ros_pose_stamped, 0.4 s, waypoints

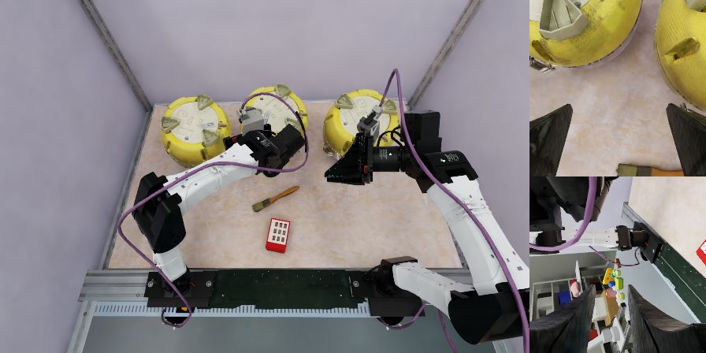R 202 -116 321, 20 93 -29, 13 -32 -94, 29. L 348 109 210, 75 48 -45, 47 -87 -14, 88. Camera -109 19 852, 50 3 -87, 1 -100 -4
right_pose: {position: {x: 0.2015, y: -0.1157, z: 0.3206}, orientation: {x: -0.804, y: 0.005, z: -0.121, w: 0.582}}
right_gripper: {position: 0.0289}
left_pose: {position: {x: 0.3478, y: 0.1089, z: 0.2098}, orientation: {x: -0.833, y: -0.173, z: -0.492, w: 0.186}}
left_gripper: {position: 0.0878}

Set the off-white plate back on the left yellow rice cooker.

finished: true
